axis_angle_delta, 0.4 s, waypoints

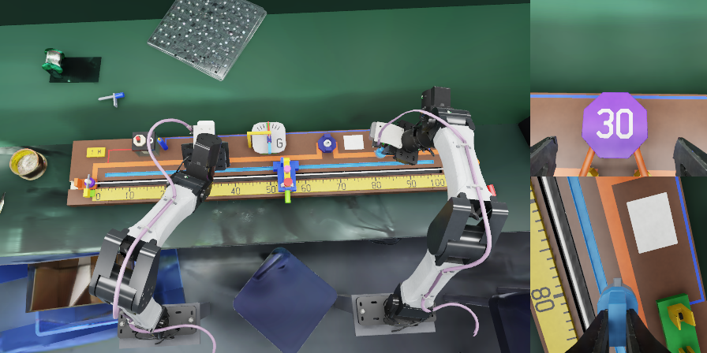R 411 -317 116, 12 34 -93, 97 -25 3, 9. L 454 165 98, 71 1 -71, 0 -100 -1, 69. Camera 81 24 1084, 27 -1 -96, -5 -100 0

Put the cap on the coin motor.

right position: 5.1 9.5 -1.4; rotation: 0.22 0.07 0.97 13.6; gripper: 0.0
left position: 0.0 0.0 0.0; gripper: 6.8
